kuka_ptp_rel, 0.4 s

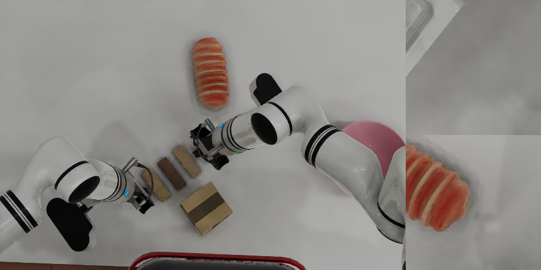R joints 61 118 -139 -39 76 47 88, 340 31 14, 3 36 -93, -75 -61 -26, 0. L joints -22 -105 129 86 -40 -68 -177, 255 132 11, 6 -21 -98, 76 65 -9, 0. Camera 104 15 1061, 25 1 -97, 4 -100 0

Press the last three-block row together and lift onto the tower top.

R: PTP_REL {A1 1.37, A2 -0.19, A3 -6.17, A4 -3.65, A5 1.01, A6 -2.61, A7 6.74}
L: PTP_REL {A1 -3.54, A2 -2.20, A3 -0.84, A4 -3.33, A5 -0.22, A6 -0.41, A7 -0.47}
